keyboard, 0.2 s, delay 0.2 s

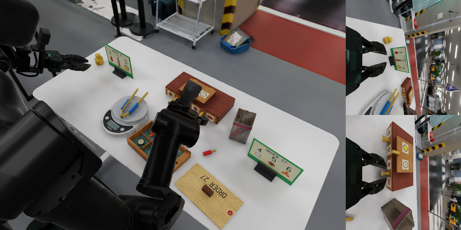R 109 780 653, 48 67 57, 76 0 -65, 39. L -377 699 887, 75 47 47, 53 0 -85, 31. Camera 805, 0 76 65, 100 0 0

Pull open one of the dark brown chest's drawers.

R> a1 w1 x19 L> x1
